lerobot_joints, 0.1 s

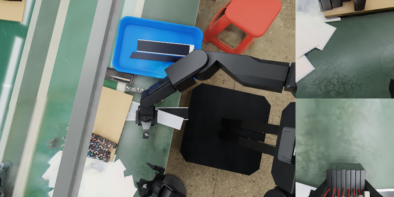R joints -61 4 84 -45 -41 53 37, 479 53 31, -6 38 -92, 98 18 1, 33. L joints 10 -46 -27 106 45 15 -47, 442 283 109, 68 -19 -71, -26 -97 0, 99. Camera 481 -10 1133, 2 -5 -100, -98 -21 0
{"right_j1.pos": -61.5, "right_j2.pos": 4.0, "right_j3.pos": 84.4, "right_j4.pos": -45.0, "right_j5.pos": -41.2, "right_j6.pos": 53.1, "right_j7.pos": 37.0, "right_grip.pos": 33, "left_j1.pos": 10.1, "left_j2.pos": -45.5, "left_j3.pos": -26.5, "left_j4.pos": 105.7, "left_j5.pos": 44.7, "left_j6.pos": 14.8, "left_j7.pos": -47.0, "left_grip.pos": 99}

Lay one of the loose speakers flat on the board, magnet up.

{"right_j1.pos": -61.2, "right_j2.pos": 3.8, "right_j3.pos": 84.8, "right_j4.pos": -44.3, "right_j5.pos": -40.5, "right_j6.pos": 53.2, "right_j7.pos": 35.7, "right_grip.pos": 29, "left_j1.pos": 10.1, "left_j2.pos": -45.5, "left_j3.pos": -26.5, "left_j4.pos": 105.7, "left_j5.pos": 44.7, "left_j6.pos": 14.8, "left_j7.pos": -47.0, "left_grip.pos": 99}
